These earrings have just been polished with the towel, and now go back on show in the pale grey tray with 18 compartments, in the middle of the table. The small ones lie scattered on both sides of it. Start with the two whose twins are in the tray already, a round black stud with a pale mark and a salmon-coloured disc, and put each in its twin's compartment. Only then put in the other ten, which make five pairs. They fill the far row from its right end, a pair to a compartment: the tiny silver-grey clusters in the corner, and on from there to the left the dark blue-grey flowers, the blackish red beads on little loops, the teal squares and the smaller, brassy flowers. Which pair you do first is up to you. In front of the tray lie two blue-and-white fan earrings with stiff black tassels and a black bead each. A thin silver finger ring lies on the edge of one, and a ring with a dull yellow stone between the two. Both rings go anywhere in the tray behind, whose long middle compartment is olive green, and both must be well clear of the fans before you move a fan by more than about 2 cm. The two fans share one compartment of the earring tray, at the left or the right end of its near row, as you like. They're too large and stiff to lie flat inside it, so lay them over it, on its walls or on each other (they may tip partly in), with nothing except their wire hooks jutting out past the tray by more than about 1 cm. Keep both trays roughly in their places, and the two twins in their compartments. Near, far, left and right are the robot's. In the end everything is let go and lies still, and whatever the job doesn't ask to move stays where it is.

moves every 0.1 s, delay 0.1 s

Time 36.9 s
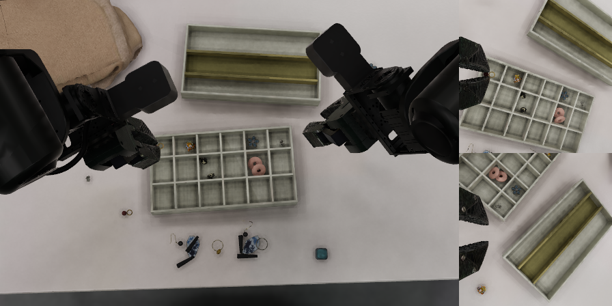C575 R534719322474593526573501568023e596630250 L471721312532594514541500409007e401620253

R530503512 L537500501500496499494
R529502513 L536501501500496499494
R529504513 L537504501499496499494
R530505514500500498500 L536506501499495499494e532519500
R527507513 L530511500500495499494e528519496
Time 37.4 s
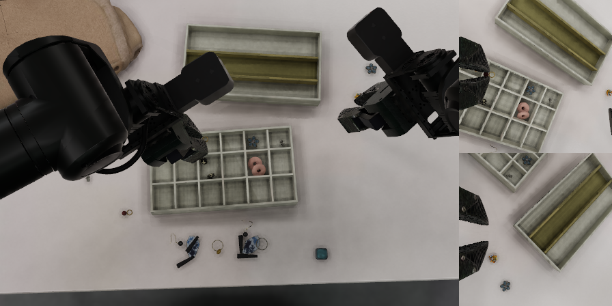C575 R547721328476593526574501568024e600626251 L488721315532593517548500412007e413627257

R524507513 L525514498500495499494
R518508510 L513515497500496499494
R514508509499500499500 L508512498
R506505506 L501508498499498500514
R500501504 L502504498499499500509
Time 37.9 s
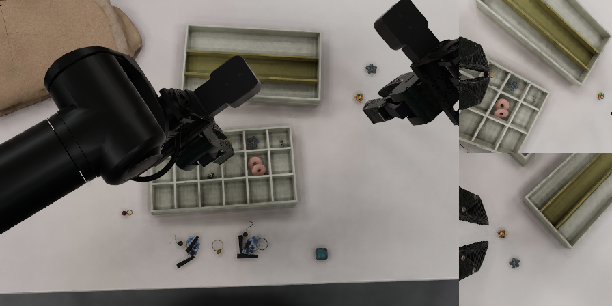C575 R557725333477594525574500568024e601624253 L496727315532593520554500416007e421632256

R497499502 L502499498500500500507
R498500501 L501495498
R498500501 L501491498
R498500501 L500490500
L501491501
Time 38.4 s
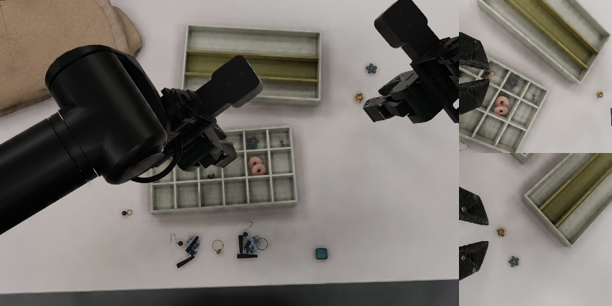C575 R557725333477594525574500568024e601624254 L497725314532593519554499416014e421632256

L500491501
L499492501
L500492501
L501492501
L500494500
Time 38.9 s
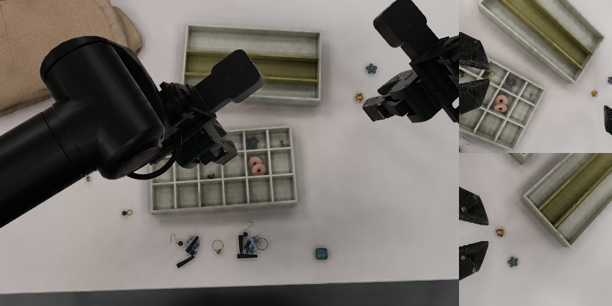C575 R556725334477594525573500568024e600624254 L497721314532593519554499416014e420632256

L500497501
hold
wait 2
R495507505 L492500496500502500500
R491515510 L484499492500504500500
R489519509 L474500488500505501506
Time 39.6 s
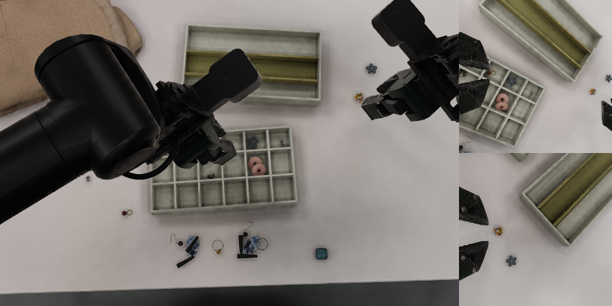C575 R556727335477594525573500568024e599624255 L495720313532593519552499415014e418631256

R491518507 L472499485500506501506
R495512504 L470500483500506501500
R497507502 L470501484500506501500
R499503501 L470502483500506501500
L470501484500506501500
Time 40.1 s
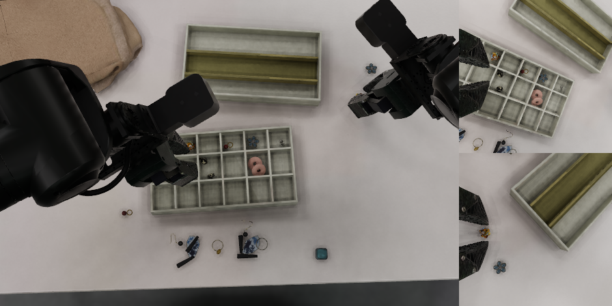C575 R552733337477594525573500568024e592627258 L482720306533593515544499410020e404626251

R500501500500500500483 L469502483500506501500
R500501500500500500483 L469502483500506501500
R500500500500500500487 L469504482499506501500
R500500500500500500493 L470504483499506501500
R500493500500500500493 L470506483500506501500
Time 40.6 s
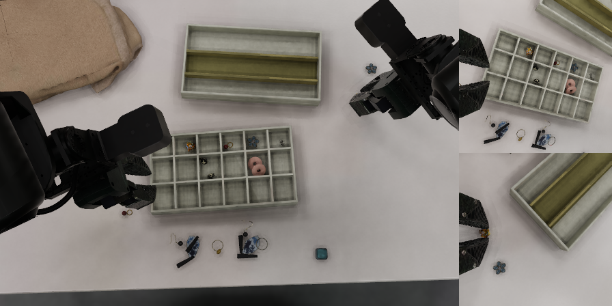C575 R552733338477594525573500568014e592627258 L467720297533594511534499406020e392619245

R500488500500500500493 L472506483500506501500
R501489502 L482505487499504501500
R503486502 L487504491
R502483501 L490503493500503500500
R502481503 L488505492500503500500
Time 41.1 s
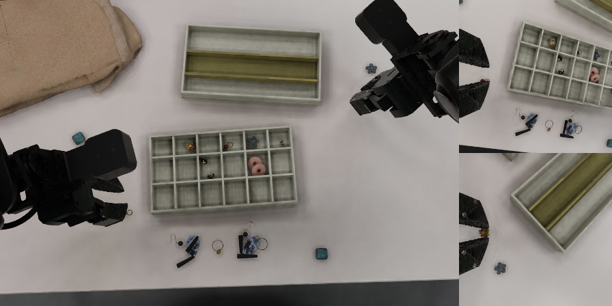C575 R552729337477594524573500568014e594626257 L457722292533594509527500404020e386614240

R502484503 L491505492
R503487502 L492504493499502501500
R503492502 L495503494
R502496502 L496503496
R502499501 L495504497500501500500
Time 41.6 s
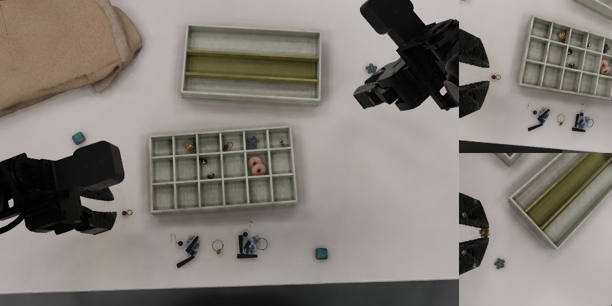C575 R552723337477594525573500568014e597624257 L454724289533594508524499403020e384613238

R501499501 L493505495
R501499501 L493506493499502500500
R501499501 L494505494
L496504496
L499502497
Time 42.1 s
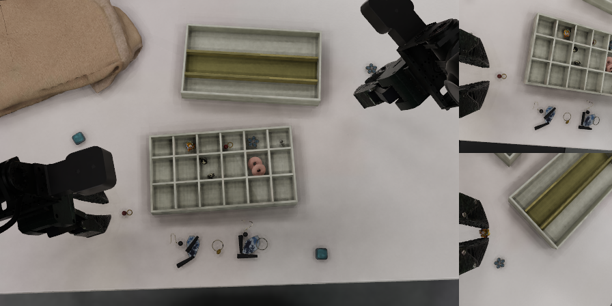C575 R552723337477594525573500568014e597624257 L451725288534594507522499402020e383612237

L500502497
L500501497
L500501497
L500501498
hold
hold
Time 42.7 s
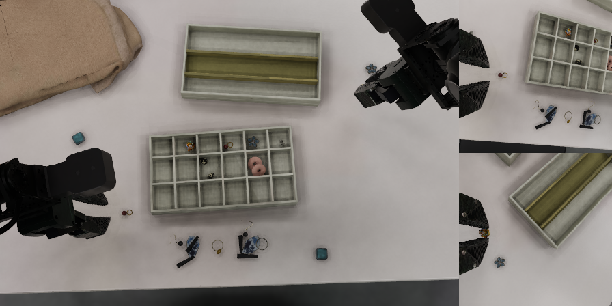C575 R552723337477594525573500568014e597624257 L451726288534594507522499402020e383612236

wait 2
R492499498501500501490 L501501500
R484498496501499501490 L502502500
R474498492501498502490 L503503500
R467498491502498503490 L504503501
R463498489502497503490 L504504501
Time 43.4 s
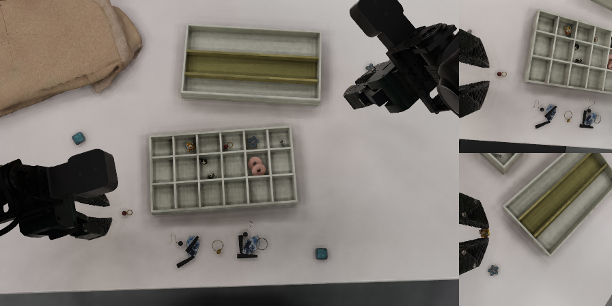C575 R546722336475593527573499569014e596625256 L452726287534594506522499402020e384613237

R464500488501497502490 L504504501
R463499490501498503490 L504504501
R463499490501498503490 L504504502
R464499489501497503490 L503505501
R464499489501497503490 L503505501
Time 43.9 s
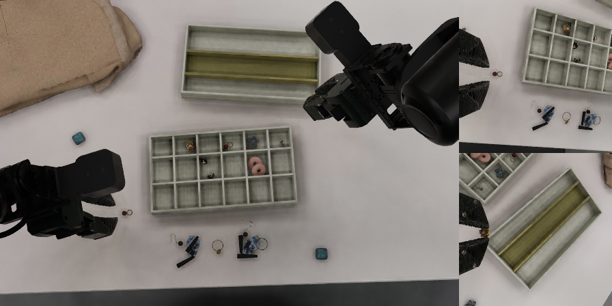C575 R530720332471591529570500571014e592629255 L454728288534594506522499402020e385615238

R464499490502498502490 L503504501
R463499489502498502490 L504504502
R462500488501497503490 L503505501
R464500489501497503490 L503505501
R464501490501497503490 L503505501
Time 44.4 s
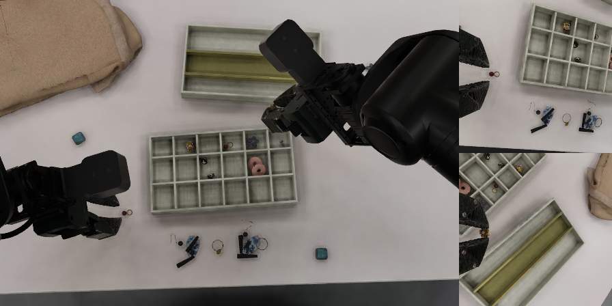C575 R514720327467589531568500574014e586634253 L455731288533594506522499402020e386616238

R463501489501497503490 L503504501
R464502489502498502490e481513494 L503504501
R464503488502498502490e480513493 L502505501
R461504487501498503490 L502504501
R463504489501497503490 L502503501
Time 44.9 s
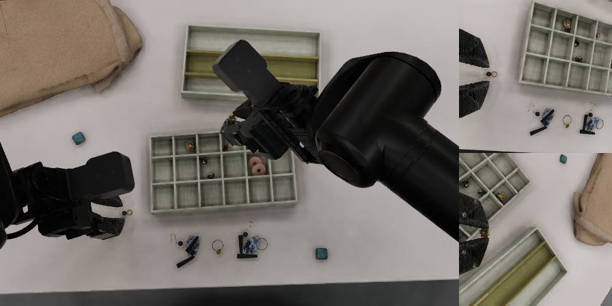C575 R498720323462587533565499576014e579638251 L456733288533594506522499402020e388617239

R464506488501497502490 L502503501
R466508489501498502490 L503504501
R470511489501498503490 L502503501
R476513490501497502490 L502501501
R485514492501498501490 L501501501501500500480
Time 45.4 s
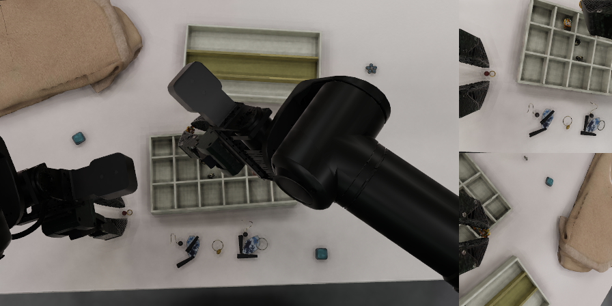C575 R483723319457584534562500578014e571641250 L456734288533594506522499402020e388618239

R490511495 L501501501501500500480
R496508496500499501514 L501500500500500500486
R497505496500499500509 L501499500500500500494
R499500497500499500507 L500493500500500500494
R500497497e504496505 L500487500500500500494
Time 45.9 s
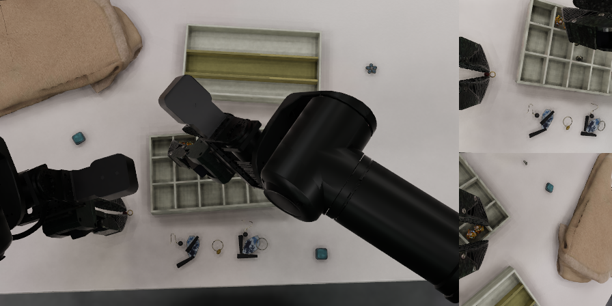C575 R479726318456582535561499579021e569642249 L457734288533594507522499402007e388618239

R499485498e507495507 L499475502
R501474502 L499466504
R499480503 L500475505
R500492503 L500490505
L499498501
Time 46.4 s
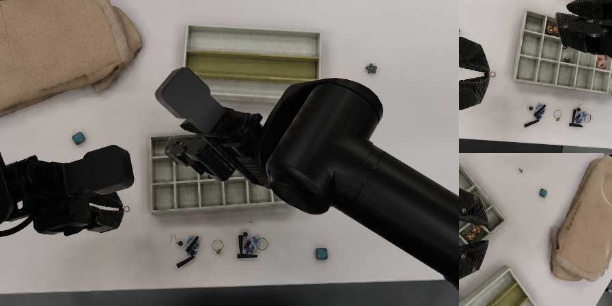C575 R479719317455582534561500580022e572641251 L457724288533594506522499402007e385614239

L499499501
L499499501
L499499501
L499499502
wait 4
R507500495499498499500
R514500489499495498500
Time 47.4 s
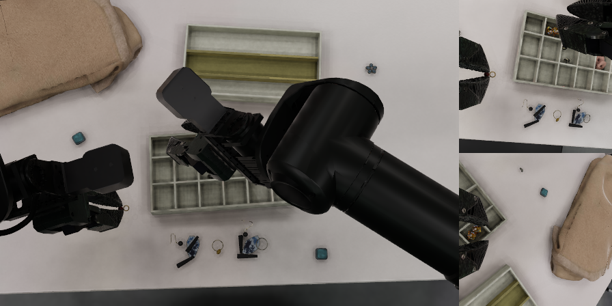C575 R480719316455583534560500580022e573640251 L457724288533594507522499402007e385614239

R522501484499493497507 L507499504500499500494
R527501481499493496507 L515497509501497500494
R529501480499493496506 L527495515501495499494
R528501479499492497500 L532495517500495499494
R529502479499492497500 L533495518500495499494
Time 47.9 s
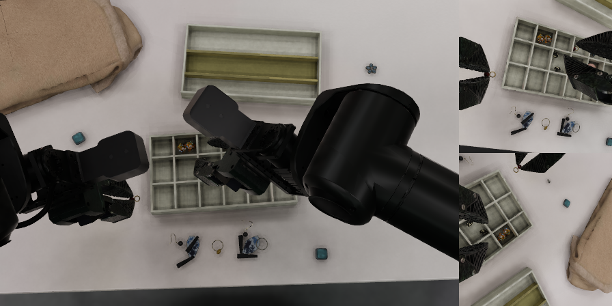C575 R491719308455585527550499586028e584637250 L462723293533594509527499404007e389617242

R530502480500492496500 L532495519501495499494
R529502480500492496500 L532496519501494499494
R528502479499492497500 L533497518501494499494
R529502480499492497500 L533498517500495499494
R530502480499493497500 L533499516500495498494
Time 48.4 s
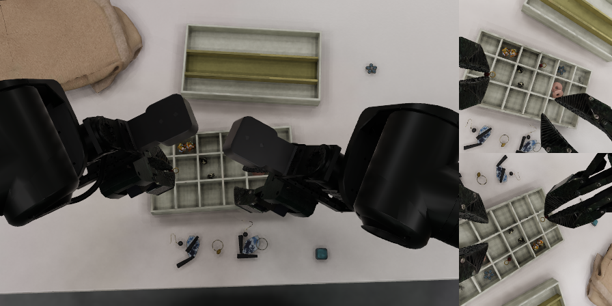C575 R505719298457588519537498593028e597631248 L477721303532594513537500407007e401623250

R529502480499493497500 L532500517500494499494
R529503479499492496500 L532502517500494499494
R529503479499492496500 L533504516500495499494
R528503479499492497500 L531507515500494499494
R529504479499492497500 L526511512500494499494e531514501
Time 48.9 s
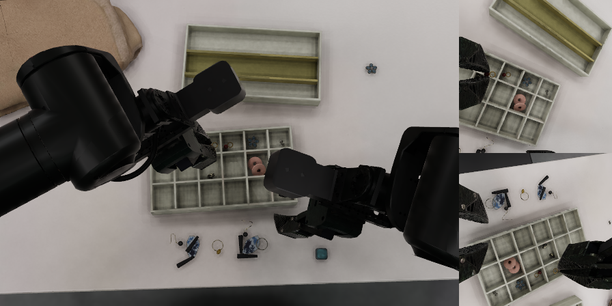C575 R518720288459591512524498597028e608623246 L492721313532593517546500411007e415629256

R529505479499492496500 L521513509499494499494
R529505479499493496500 L513514503499495499494
R527505478499493497500 L508512501500496499494
R526507479498492497500 L503508499500498500514
R523508481498492497500 L502504498500500500509
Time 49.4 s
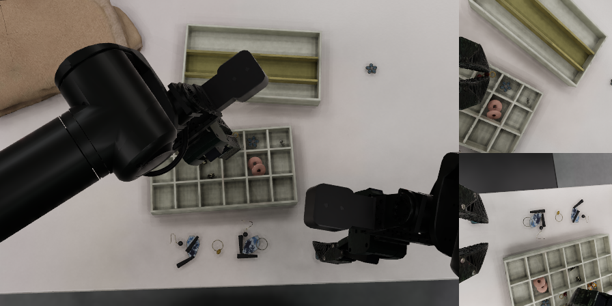C575 R532722279463593505510499599028e616615242 L499727317532593520554500416007e424634256

R515505489499496498500 L502501499500501500507
R512506491499497498500 L501498498
R510506491500496499500 L501495499
R508505492 L501495500
R505503496 L500493501
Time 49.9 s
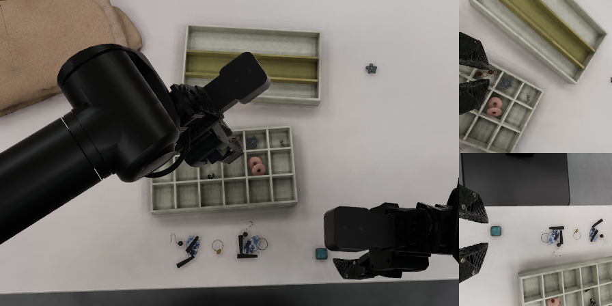C575 R539725274465594501502499600028e619612240 L499726316532593519553499415014e425634256

R501502498 L500491500
R500502498 L501490501
R500502498 L501491501
R500502498 L500492501
R500501498 L501492501
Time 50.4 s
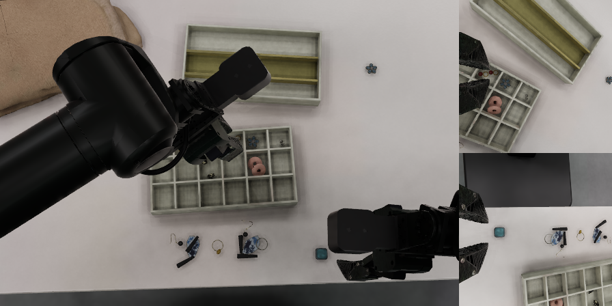C575 R540725273466594501502499600028e619612240 L499722316532593519553499415014e424633256

L501492501
L501494501
L500497501
hold
hold
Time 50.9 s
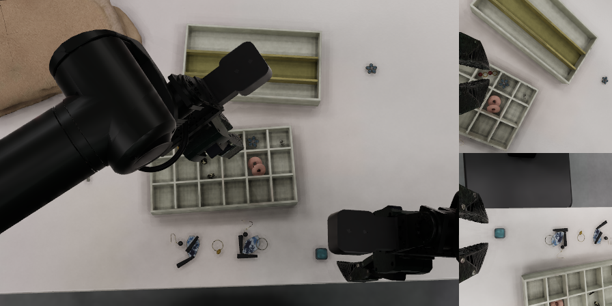C575 R540725273466594501502500600028e618612240 L499720316532593519553500415014e423632257

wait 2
R493508500 L492500500
R487516501500501499500 L483499500
R486520500 L472500500500499501514
R488519499 L469500500500499500514
R494513499 L467501499499500500511
R497508500 L466501499499500501505
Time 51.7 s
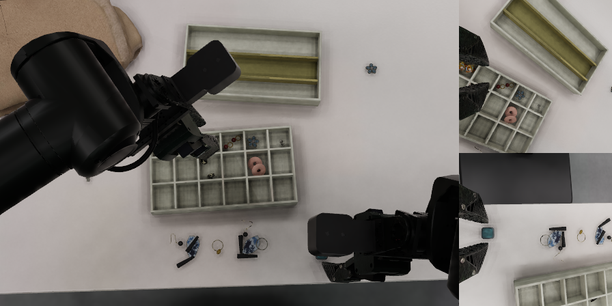C575 R535732273466594501503500600028e614618241 L488719317531593520554500416025e415630254

R499503501 L466501500
R499502500 L467501501
R499501500500500500481 L465502500
R500501500500500500481 L466502500
R501501501500500500485 L466502500
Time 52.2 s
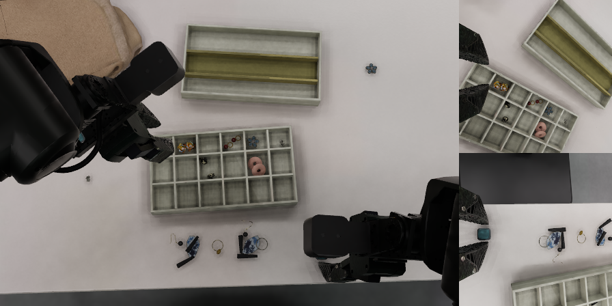C575 R534734273466594501503500600021e613619242 L471720316531593519554500416028e403626250

R501500500500500500493 L466503500499499501500
R501494500500501500493 L465503500
R501487500500501500493 L465504501
R500475502 L464505500
R500466504 L465506500
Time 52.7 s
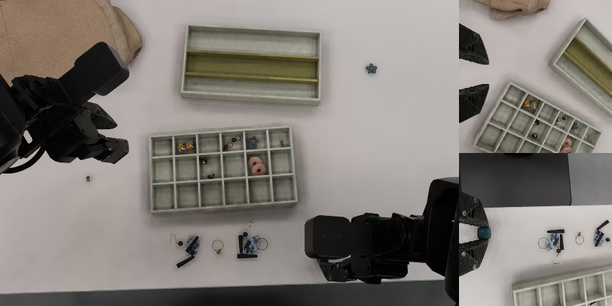C575 R534731272466594501503500600017e614618241 L454720316530593519555499416028e394621246

R500475506 L466507499
R500489505 L469507498
R501498502 L478506498499500502500
R500498502 L483506498
R500498503 L486506499
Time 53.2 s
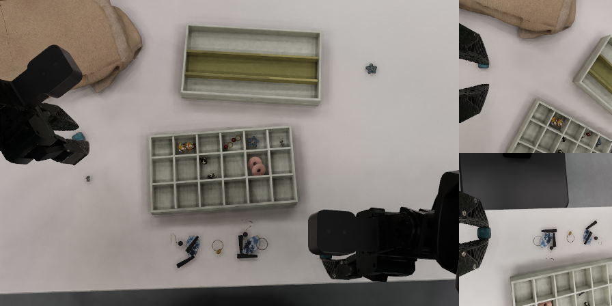C575 R534724272466594501503500600017e616614241 L441723316529594519555500417028e389617242

R500498503 L484505500
R500499502 L487505499
L492504498
L494505498
L494506498
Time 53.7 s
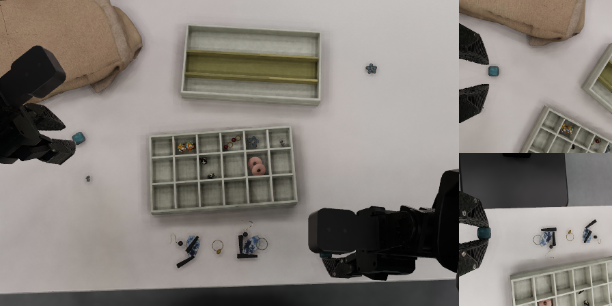C575 R534723273466594501503500600017e616614241 L435724317529594519555500417028e388616241

L493506498
L492506498
L493505498
L496504497
R500500500500500500504 L499503497
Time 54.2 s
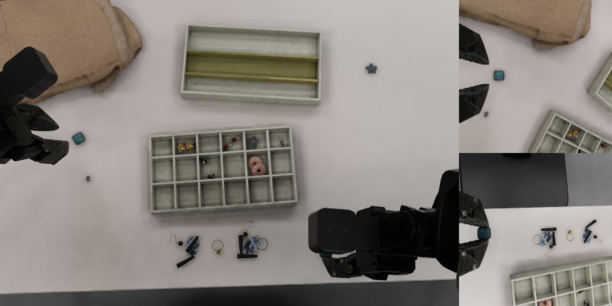C575 R534723273466594501503500600017e616614241 L432725317529594519555500417028e388617241

R500500500500500500490 L500502497
L500502497
R500500500500500500504 L500502498
hold
R500500500500500500490
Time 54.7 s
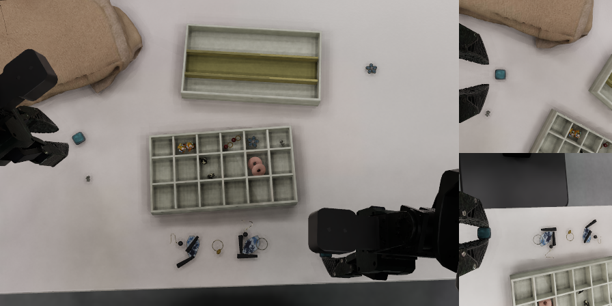C575 R534723273466594501503500600017e616614241 L432726316529594519555500416028e388617241

hold
R500500500500500500504
R495499506500501500500 L501501501
R489498513500503501490 L502502502
R480496521501505502490 L504503502
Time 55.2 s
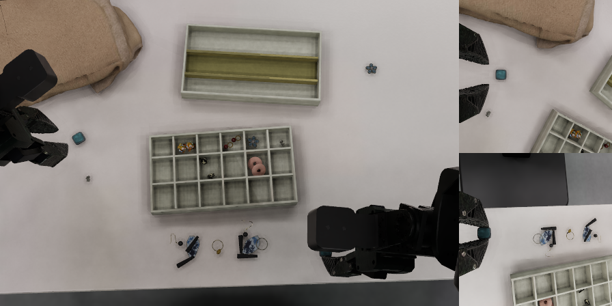C575 R533723274466594501505500600017e616615242 L432726316529594519555500416028e388617241

R477496524501506502504 L505504503
R474496524501506502500 L505504503
R475497525501506502490 L504504503
R475497525501506503490 L503505504500499500500
R475497525501506502504 L503505503
